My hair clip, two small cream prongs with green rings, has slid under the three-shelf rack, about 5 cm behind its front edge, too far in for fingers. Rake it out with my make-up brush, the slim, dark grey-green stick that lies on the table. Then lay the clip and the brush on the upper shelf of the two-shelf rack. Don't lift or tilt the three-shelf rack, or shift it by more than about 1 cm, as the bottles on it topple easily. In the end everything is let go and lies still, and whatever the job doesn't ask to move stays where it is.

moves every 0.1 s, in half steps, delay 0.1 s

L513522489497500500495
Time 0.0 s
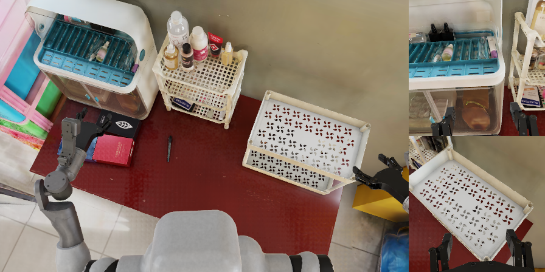C572 R600720301468560573592501540072e604723188 L412749354526526593596502473073e404770222

L527546480497500500495
L546576467493500500489
L556594456490500500492
L562602451490500500487
L563606450490500500490
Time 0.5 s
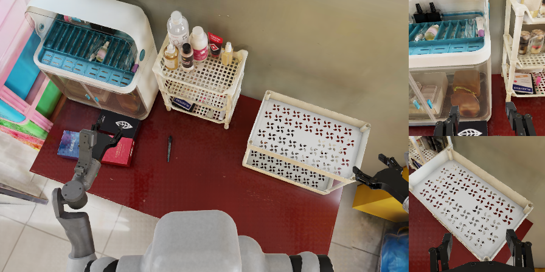C572 R600720301468560573592501540072e604723188 L421765347524530592596502474060e410770212

L566608449488500499486
L566608449488500499490
L566606449488500499486
L565610448488500499490
L563606450488500499487
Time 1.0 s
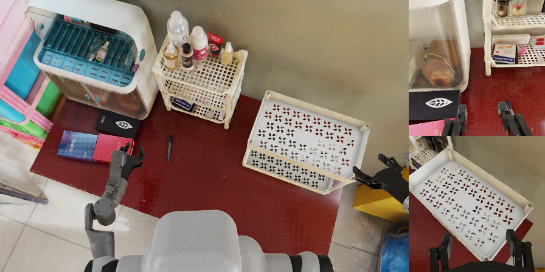C572 R600720301468560573592501540072e604723188 L436790336523537590597502474040e420767196

L561606450488500499491
L553590457490500500489
L547580462490500500493
L537560472493500500493
L529548477
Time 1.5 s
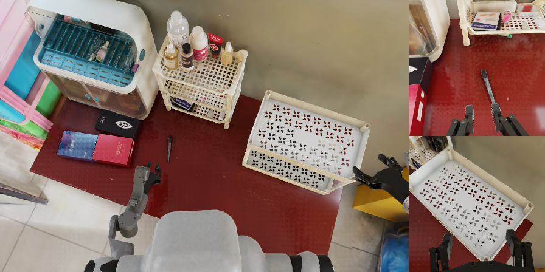C572 R600720301468560573592501540072e604723188 L449812326523544587597500474024e425764190

L515526489
L506512495e492498501
Le489498502
hold
hold
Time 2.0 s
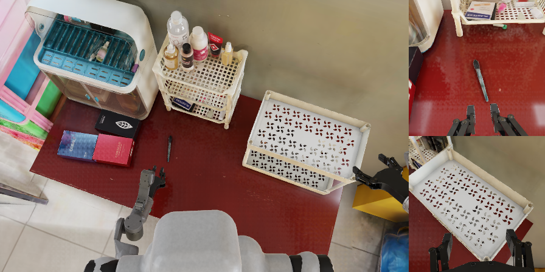C572 R600720301468560573592501540072e604723188 L452817323523545586597500474021e426764190

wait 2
L504506508500492500500
L507510517497484500500
L519520531496472499500
L526524543496464499500e558536542
L534528545495462496500e556536552
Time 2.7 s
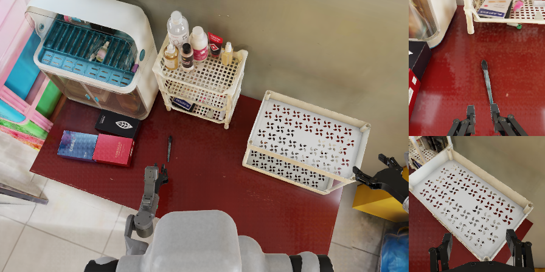C572 R600720301468560573592501540072e604723188 L452820328508547588600501490021e434767193

L534526545496466499500
L529534535497476498500
L518538530498484499500e512522548
L504534518498492499500e476518537
L505522514
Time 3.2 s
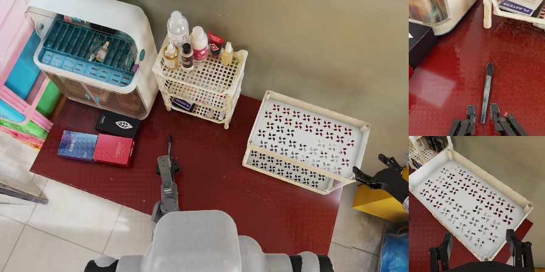C572 R600720301468560573592501540072e604723188 L458828336488550586599499514021e444774205

L499512504
L500504500e488502506
Le489502505
hold
hold
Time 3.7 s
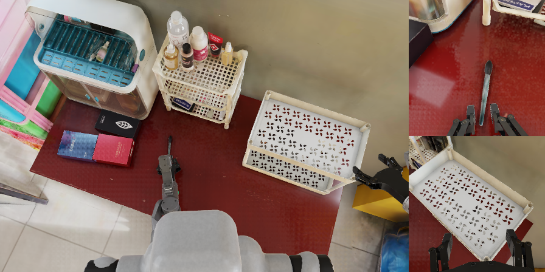C572 R600720301468560573592501540072e604723188 L458831337488550586599500514021e440775208

hold
L500504503
L500508503
L500512500e468506517
L500512500e460506518
L499510502
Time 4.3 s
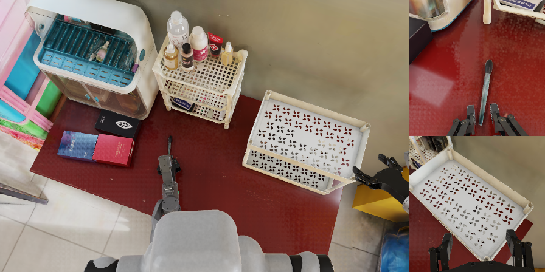C572 R600720301468560573592501540072e604723188 L458832337488550586599499515021e438776209

L502512501
L501514498
L501512498e472504515
L501512498e467504518
L499512502
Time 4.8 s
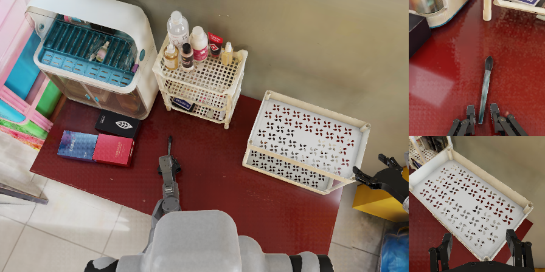C572 R600720301468560573592501540072e604723188 L458834338488550586599499514021e434777212

L501514498
L500500500500500500500
L500500500
hold
hold
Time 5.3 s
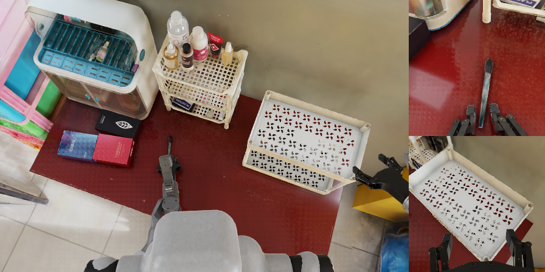C572 R600720301468560573592501540072e604723188 L458834339488549586599499514021e432777213

L500502500500500500479
L500502500500500500479
L500502500500500500490
L498502499500500500495
L498502499500500500495
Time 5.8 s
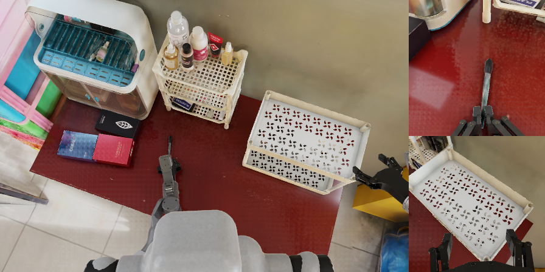C572 R600720301468560573592501540072e604723188 L458834339488549587599499514006e430777214

L501500498500500500495
L501500498
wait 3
L497488508
L496476516
L488468533500514500495
L481470548502528501495
L469482549503538502495e409490538
L472494546502544501495
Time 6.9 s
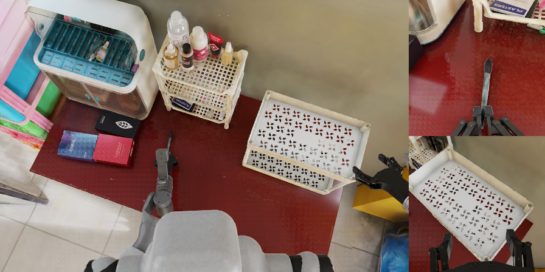C572 R600720301468560573592501540072e604723188 L457831344501550587600498499006e424776217

L466502544499544504495
L466504544499544504495
L472502539500538503495
L469500537502530504495
L481500526500524503495
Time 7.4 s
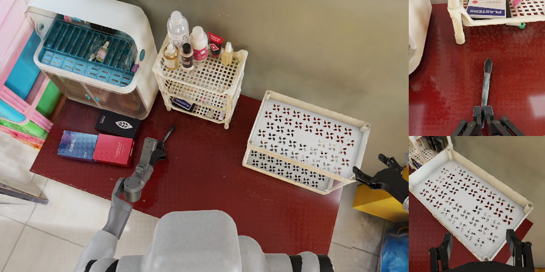C572 R600720301468560573592501540072e604723188 L452832353533550580592499462006e404772229

L485500521500518503495
L493500513500510500495
L495498506
hold
hold
